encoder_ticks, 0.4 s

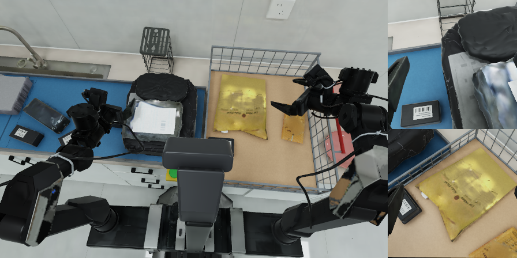R joints -8 85 -88 38 46 -35, 357 -255 350, 58 64 -50, 74 -67 -1, 106. L joints -9 70 -32 -29 -2 2, 346 279 287, 93 -17 -32, -18 -98 0, 103. Camera -41 2 936, 41 3 -91, 6 -100 0
1960,3012,1045,2481,2566,1652,106,1945,2844,1685,1716,2028,2067,103

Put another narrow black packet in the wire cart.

1960,3012,1045,2481,2566,1652,106,2145,2878,1674,1761,2097,1957,104
